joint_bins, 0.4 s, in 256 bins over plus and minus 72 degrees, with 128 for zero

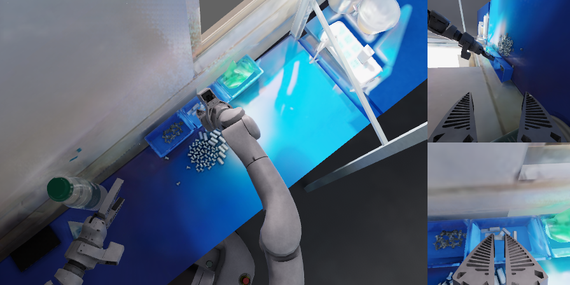R joints 32 -5 -98 -52 74 -47 17, 643 137 41, 25 43 -87, 86 -51 0, 24. L joints 150 78 -2 -165 43 71 35, 281 255 150, 93 0 -37, -37 2 -93, 119. Camera 271 -54 1393, 20 8 -98, 38 -93 0

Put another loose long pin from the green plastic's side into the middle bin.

131 117 139 108 144 114 105 72 128 128 128 128 128 128 128 253
